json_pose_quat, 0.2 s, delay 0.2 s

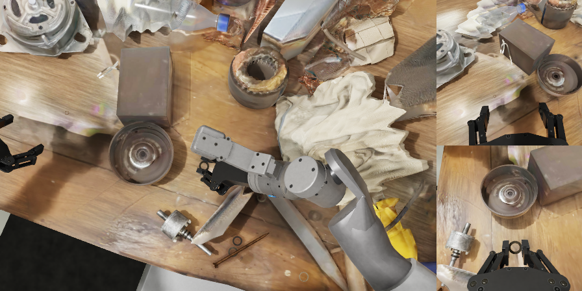R 321 126 126, -1 69 -72, 100 1 0, 18. L 248 441 178, 74 -30 -60, -37 -93 1, 72. Camera 180 46 1026, 20 8 -98, 36 -93 0
{"right": {"position": [0.321, 0.126, 0.126], "rotation": [0.267, -0.652, -0.660, -0.261], "gripper": 0.018}, "left": {"position": [0.248, 0.441, 0.178], "rotation": [0.090, 0.880, -0.164, 0.437], "gripper": 0.072}}

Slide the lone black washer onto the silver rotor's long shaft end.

{"right": {"position": [0.273, 0.102, 0.152], "rotation": [0.325, -0.623, -0.638, -0.315], "gripper": 0.012}}
